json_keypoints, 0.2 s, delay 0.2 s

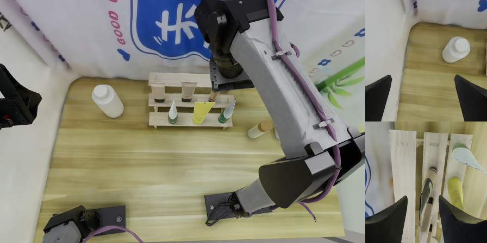R 339 -185 206, 12 -41 -90, -99 5 -16, 43. L 275 271 315, 83 -1 -55, -1 -100 1, 87. Camera 85 -20 663, 31 -9 -95, -11 -99 6
{"right": {"points": [324.1, -135.6, 314.6, 370.1, -186.7, 211.3, 308.0, -183.6, 201.3]}, "left": {"points": [175.1, 272.9, 381.7, 274.8, 218.0, 316.0, 275.4, 324.9, 314.6]}}

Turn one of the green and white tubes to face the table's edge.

{"right": {"points": [262.0, -156.3, 366.0, 336.2, -182.3, 269.3, 277.8, -213.8, 256.6]}, "left": {"points": [175.1, 272.9, 381.8, 274.8, 217.9, 316.2, 275.5, 324.9, 314.9]}}
